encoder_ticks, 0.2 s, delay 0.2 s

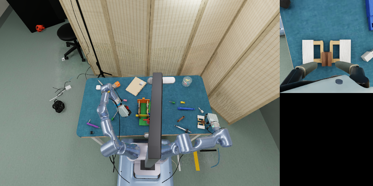R joints 8 -62 6 -66 94 -48 206, 295 -563 73, 5 25 -97, 98 -20 0, 35, tips -6 68 134, -4 126 141, -12 86 85, -30 86 81, -49 91 78. L joints -71 -83 -59 -24 58 -113 190, 365 171 177, 51 -35 -79, -86 -26 -44, 65, tips -8 54 136, -7 138 145, 5 86 85, 23 87 81, 41 93 78. Camera -154 43 1403, 49 1 -87, -1 -100 -1
2139,1340,2119,1297,3118,1501,4388,35,-6,68,134,-4,126,141,-12,86,85,-30,86,81,-49,91,78,1243,1106,1372,1781,2709,757,4215,65,-8,54,136,-7,138,145,5,86,85,23,87,81,41,93,78

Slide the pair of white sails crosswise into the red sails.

2139,1340,2119,1297,3118,1501,4388,41,-6,68,134,-4,125,141,-12,86,85,-30,86,81,-49,91,78,1374,1122,1278,1595,2593,876,4070,21,-8,54,136,-7,138,145,5,86,85,23,87,81,41,93,78
